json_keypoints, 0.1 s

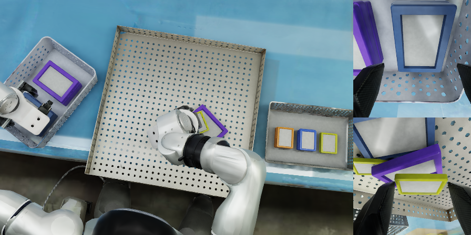R 298 -38 76, 26 -24 -94, 80 60 7, 57. L 227 372 81, 5 13 -99, -93 38 0, 78. Camera 135 -35 966, 19 5 -98, 25 -97 0
{"right": {"points": [267.2, -9.4, 188.0, 267.5, -61.0, 73.0, 329.1, -15.0, 78.3]}, "left": {"points": [220.7, 356.6, 200.3, 181.9, 390.9, 81.4, 272.6, 353.9, 81.5]}}

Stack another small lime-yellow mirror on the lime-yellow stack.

{"right": {"points": [293.4, -43.6, 198.5, 289.9, -77.4, 79.8, 340.6, -50.1, 84.6]}, "left": {"points": [220.7, 356.7, 200.2, 181.9, 391.0, 81.4, 272.6, 354.1, 81.5]}}
